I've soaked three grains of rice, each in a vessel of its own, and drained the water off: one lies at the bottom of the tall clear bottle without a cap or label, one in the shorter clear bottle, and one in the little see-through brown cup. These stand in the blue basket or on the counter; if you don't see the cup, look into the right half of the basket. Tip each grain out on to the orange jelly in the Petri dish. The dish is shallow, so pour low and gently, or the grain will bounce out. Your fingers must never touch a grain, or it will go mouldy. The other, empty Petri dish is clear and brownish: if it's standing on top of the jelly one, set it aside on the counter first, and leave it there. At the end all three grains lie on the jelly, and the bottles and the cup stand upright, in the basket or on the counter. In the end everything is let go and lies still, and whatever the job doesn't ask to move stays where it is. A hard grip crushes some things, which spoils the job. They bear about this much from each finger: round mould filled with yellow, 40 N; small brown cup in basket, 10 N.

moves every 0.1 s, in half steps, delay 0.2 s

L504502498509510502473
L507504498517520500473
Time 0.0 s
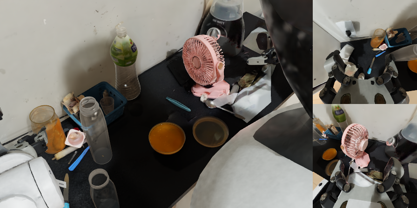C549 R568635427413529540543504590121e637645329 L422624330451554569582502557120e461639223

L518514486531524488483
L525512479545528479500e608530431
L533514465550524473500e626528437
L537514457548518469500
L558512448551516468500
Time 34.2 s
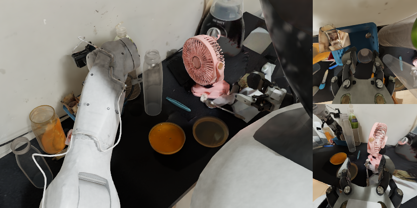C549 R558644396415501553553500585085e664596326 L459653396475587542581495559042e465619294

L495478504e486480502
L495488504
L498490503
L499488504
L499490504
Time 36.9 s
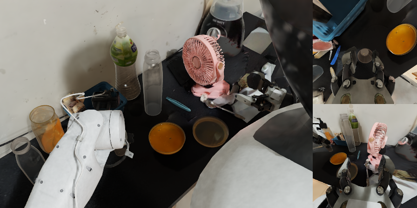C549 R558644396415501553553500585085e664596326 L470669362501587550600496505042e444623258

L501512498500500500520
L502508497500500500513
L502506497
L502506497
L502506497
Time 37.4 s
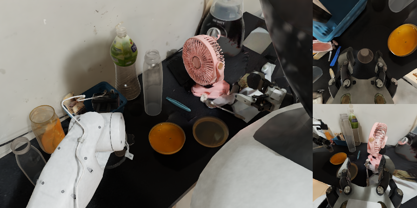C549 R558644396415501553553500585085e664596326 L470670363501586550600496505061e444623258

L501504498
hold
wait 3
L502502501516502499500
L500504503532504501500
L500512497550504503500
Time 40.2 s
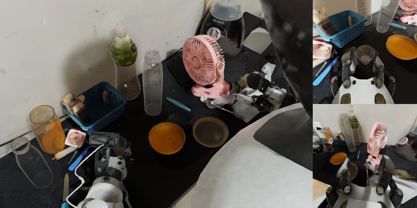C549 R558644396415501553553500585085e664596326 L470674365504526597600500496044e452633229

L500486500
L500472500498502503500
L507456508493512522500
L511444518490522540500
L523444529485532551500
L528448533480534557500
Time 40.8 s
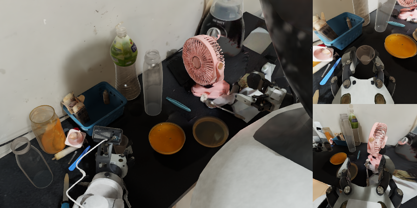C549 R558644396415501553553500585085e664596326 L472669365507533594598514487044e449630232

L533452537480538557500
L537456537480542555500
L535470536479544552500
L535478536479544552500
L538494533477544551500
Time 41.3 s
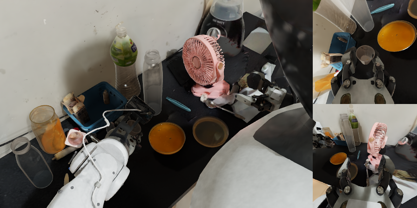C549 R558644396415501553553500585085e664596326 L481662371517558579571549449044e442621249

L542502531477546551500e510470604
L543514529477546551500e521470603
L546522529479548549500
L541526525479548549500
L535528523480544547500
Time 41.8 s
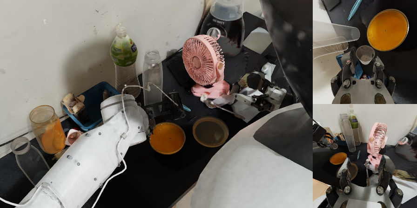C549 R558644396415501553553500585085e664596326 L492666377515581556517554417044e444613273

L523516519484534538500e530436580
L512506514489524529500e522430561
L497496510497512518500
L498494506501504506500
L498496503
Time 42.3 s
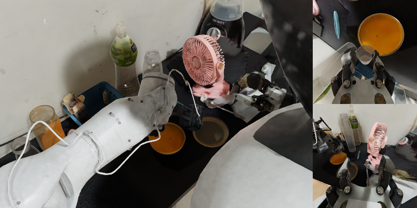C549 R558644396415501553553500585085e664596326 L498671380503591542480542411044e451602291

L496494505
L495494504
L495494504
L496496502
hold
hold
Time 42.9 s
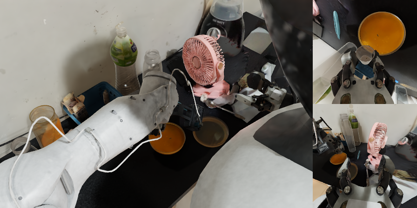C549 R558644396415501553553500585085e664596326 L498670381503590543480542412044e451601292

hold
L502496501504500515500
L503494500509500529500
L515498496509502532500e523466532
L511500496511502533500e528462536
L504498498509502532500
L506502495505502524500
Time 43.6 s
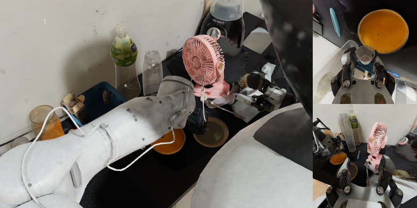C549 R558644396415501553553500585085e664596326 L497669381483585549471543415044e455598296

L507502498504502518500
L507502498504502518500e527474525
L507502498506500519500e530468527
L503498500506500522500
L504500498506500519500
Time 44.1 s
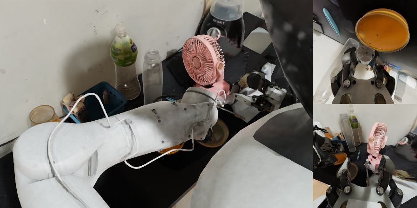C549 R558644396415501553553500585085e664596326 L499668380468578554463542417044e461594302

L504502498505502516500
L504504498503502510500e519486514
L502504497e513484510
hold
hold
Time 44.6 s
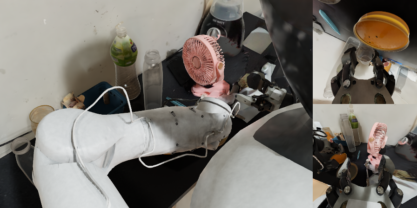C549 R558644396415501553553500585085e664596326 L499668380460572557458540419044e465591305

hold
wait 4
L500496500504494488500
L500490500509488477500
L492482497518478459500
L492480491523474445500
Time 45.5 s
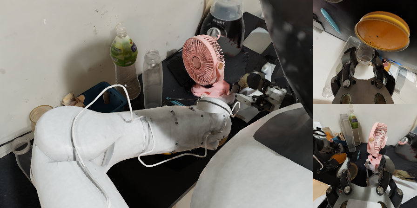C549 R558644396415501553553500585085e664596326 L499667380463573558464546419044e462590303

L479478485526472442500e424510434
L474478481527474443500e427516424
L467480478528474446500
L465484474527472443500
L466492472527474440500
